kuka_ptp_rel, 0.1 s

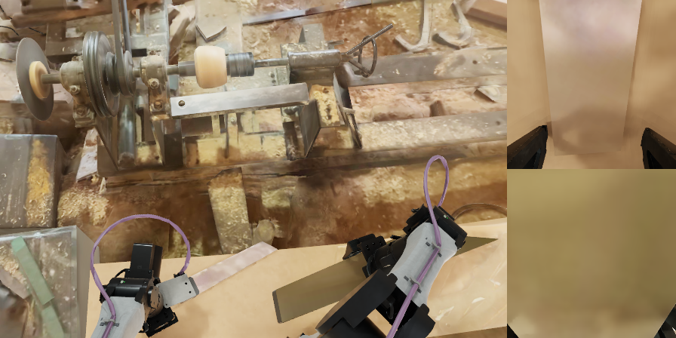R joints -51 105 72 -81 -10 20, 167 -303 111, -12 42 -90, -96 -29 -1, 75. L joints -7 70 25 -47 -2 59, 139 133 35, -2 3 -100, -91 -41 1, 64. Camera 80 -78 1011, 36 -3 -93, -7 -100 0

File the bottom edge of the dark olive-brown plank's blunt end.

R: GRIP(33.6)
L: PTP_REL {A1 0.09, A2 0.50, A3 -0.28, A4 0.78, A5 0.00, A6 0.09}
L: GRIP(64.0)
